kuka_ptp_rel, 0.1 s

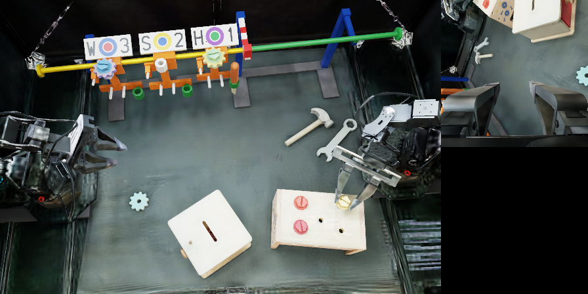R joints -23 -40 73 78 69 -120, -129 -259 171, -77 51 -37, -55 -83 0, 28. L joints -4 -62 53 0 47 62, -10 243 251, -7 -78 -62, -43 58 -69, 38. Camera -309 23 1003, 37 -1 -93, -6 -100 -2

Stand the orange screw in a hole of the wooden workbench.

R: PTP_REL {A1 -0.23, A2 0.01, A3 0.10, A4 0.07, A5 0.11, A6 0.04}
R: GRIP(0.0)
L: GRIP(38.5)
